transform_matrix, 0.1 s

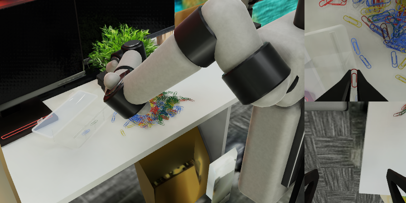R 296 -277 230, -4 1 -100, 100 0 -4, 89. L 543 34 70, 20 -4 -98, -98 -8 -19, 8. Camera -270 646 773, 59 -57 -58, -70 -72 0
right matrix: -0.001 0.999 -0.039 0.296 1.000 0.002 0.010 -0.277 0.010 -0.039 -0.999 0.230; gripper: 0.089
left matrix: 0.069 -0.978 0.196 0.543 -0.996 -0.078 -0.036 0.034 0.050 -0.193 -0.980 0.070; gripper: 0.008

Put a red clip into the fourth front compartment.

right matrix: -0.001 0.999 -0.040 0.296 1.000 0.001 0.012 -0.277 0.012 -0.040 -0.999 0.230
left matrix: 0.095 -0.972 0.217 0.556 -0.994 -0.105 -0.036 0.047 0.058 -0.212 -0.976 0.072; gripper: 0.004
